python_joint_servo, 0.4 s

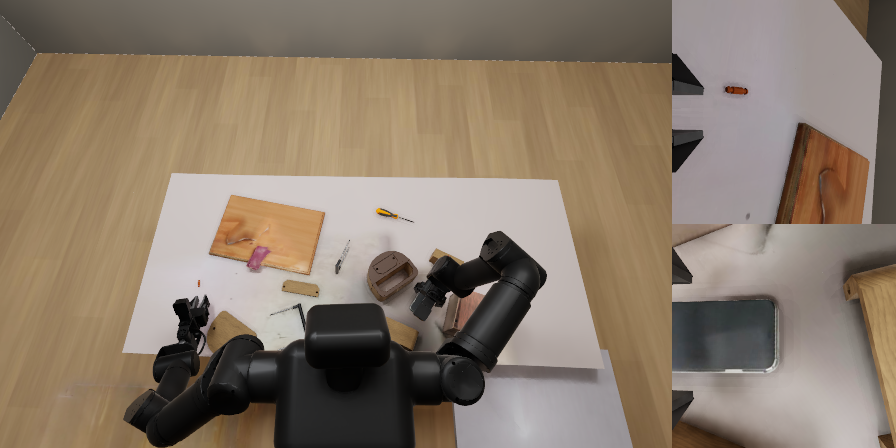R joints 82 -140 -14 -105 2 11 16, 281 -323 49, 0 0 -100, 59 81 0, 77. L joints 37 48 -1 -75 54 -15 -4, 266 557 43, 79 12 -59, 15 -99 0, 27. Camera 6 3 1375, 40 2 -92, 1 -100 -2
right.servo_j([1.426, -2.444, -0.244, -1.837, 0.042, 0.186, 0.285])
right.gripper.move(0.077)
left.servo_j([0.646, 0.832, -0.011, -1.313, 0.942, -0.264, -0.072])
left.gripper.move(0.027)

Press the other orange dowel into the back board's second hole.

right.gripper.move(0.078)
left.servo_j([0.318, 0.655, -0.049, -0.834, 0.862, -0.539, -0.337])
left.gripper.move(0.028)
